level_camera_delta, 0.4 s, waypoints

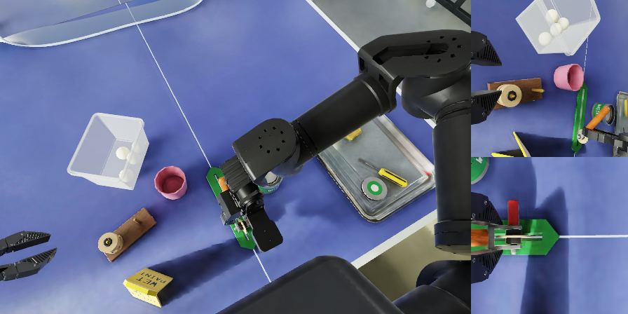R 7 709 164, 0 100 1, -89 1 -46, 33. L -419 605 71, 56 71 44, 62 0 -79, 34. Camera 756, 0 90 43, 100 0 0

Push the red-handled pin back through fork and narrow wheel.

R507501486500500500467 L500500500500500500501
